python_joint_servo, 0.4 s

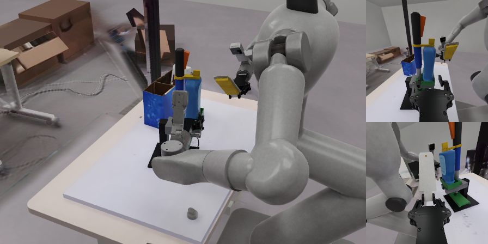R joints 48 73 -103 -100 67 -37 58, 205 -115 229, -10 99 -6, 97 9 -21, 26. L joints 19 60 18 -105 -48 -19 -52, 281 120 249, 25 -97 -8, -96 -26 8, 59. Camera -165 1132 935, 35 -76 -54, -91 -42 0
right.servo_j([0.834, 1.280, -1.804, -1.739, 1.163, -0.642, 1.009])
right.gripper.move(0.026)
left.servo_j([0.332, 1.039, 0.319, -1.834, -0.831, -0.330, -0.903])
left.gripper.move(0.059)

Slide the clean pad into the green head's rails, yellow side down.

right.servo_j([0.881, 1.304, -1.780, -1.534, 0.912, -0.677, 0.941])
right.gripper.move(0.000)
left.servo_j([0.329, 1.096, 0.301, -1.912, -0.740, -0.285, -0.820])
left.gripper.move(0.060)
